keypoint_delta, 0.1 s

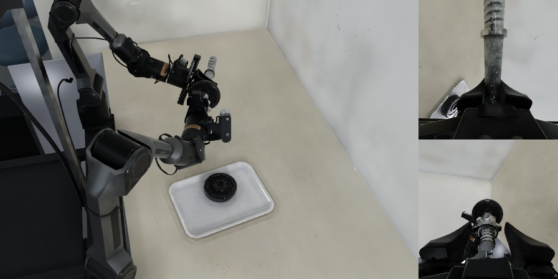R -22 775 849, 11 23 97, 2 97 -24, 69. L 4 803 968, 94 32 -13, 34 -93 16, 22. Camera 994, 0 73 69, 100 0 0

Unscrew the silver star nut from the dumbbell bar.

R500500500501501498501493502 L500500500493521496507479504
